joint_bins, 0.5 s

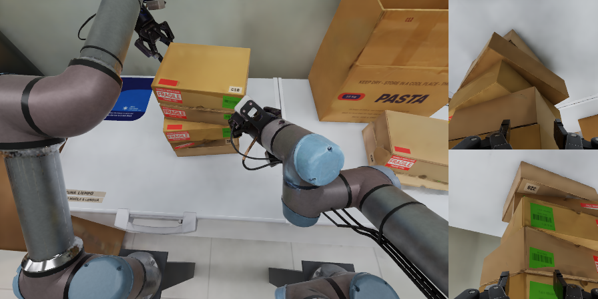R joints 103 -104 139 -181 -77 -8, 440 -10 306, 75 39 -53, -47 88 0, 55. L joints 88 -45 34 -55 -125 128, 688 257 310, -36 -57 -74, 85 -53 0, 56. Camera 63 12 769, 49 5 -87, 6 -100 -2

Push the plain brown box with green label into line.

123 154 117 128 146 107 162 123 117 166 111 121 134 162
